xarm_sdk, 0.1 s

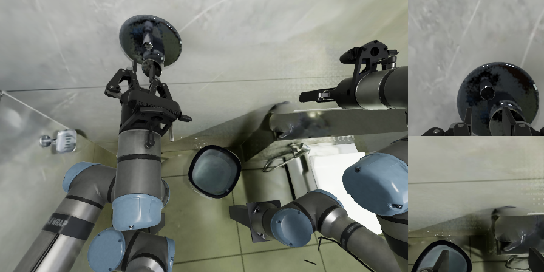R 379 -365 1028, 48 -2 -88, -2 -100 1, 88. L 412 118 1140, 100 0 -3, -1 -84 -55, 38. Camera 121 26 1457, 34 -9 -94, -9 -99 6
right.set_servo_cartesian([379.3, -365.0, 1028.3, 179.2, -28.4, -0.5])
right.set_gripper_position(850)
left.set_servo_cartesian([411.7, 118.3, 1139.9, -92.8, -56.9, -87.4])
left.set_gripper_position(365)

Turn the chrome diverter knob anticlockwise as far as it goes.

left.set_servo_cartesian([412.3, 114.2, 1142.3, -91.2, -56.3, -88.6])
left.set_gripper_position(372)
